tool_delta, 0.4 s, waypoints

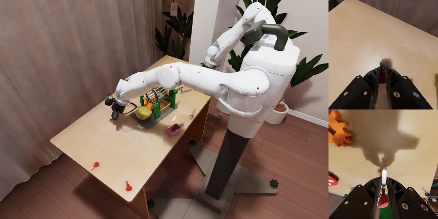R 226 813 1114, -44 88 -20, 43 0 -90, 10. L -304 824 786, -44 90 3, 3 -2 100, 11. Camera 856, 0 69 72, 100 0 0

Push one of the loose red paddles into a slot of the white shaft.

R500500500500501501490 L509525439495497480489
